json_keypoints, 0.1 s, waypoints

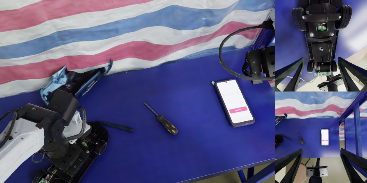R 273 -357 308, 48 0 -88, -1 -100 0, 98. L 248 153 69, -1 1 -100, -72 -70 0, 87. Camera -22 10 833, 49 -11 -86, -23 -97 0
{"right": {"points": [215.4, -356.1, 413.4, 274.0, -297.5, 308.4, 272.9, -415.7, 308.4]}, "left": {"points": [249.1, 152.0, 188.8, 209.9, 116.2, 68.6, 286.5, 190.8, 69.0]}}

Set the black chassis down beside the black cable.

{"left": {"points": [250.4, 151.7, 181.3, 212.8, 116.9, 61.5, 285.1, 188.1, 61.1]}}
